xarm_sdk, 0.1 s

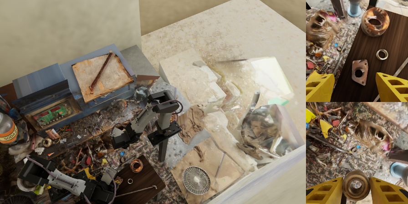R 85 -61 45, 43 20 -88, 56 -83 8, 35. L -89 88 47, 30 -56 -77, -88 -48 1, 57. Camera -398 6 1256, 44 -26 -86, -50 -86 0
right.set_servo_cartesian([85.3, -60.6, 44.6, 174.6, -27.7, 36.4])
right.set_gripper_position(314)
left.set_servo_cartesian([-89.3, 87.8, 47.0, 178.9, -39.7, -60.4])
left.set_gripper_position(511)

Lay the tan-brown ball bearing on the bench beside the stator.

right.set_servo_cartesian([53.3, -61.1, 51.4, 178.2, -29.5, 33.9])
right.set_gripper_position(0)
left.set_servo_cartesian([-89.2, 87.7, 47.1, 178.9, -39.8, -60.4])
left.set_gripper_position(518)
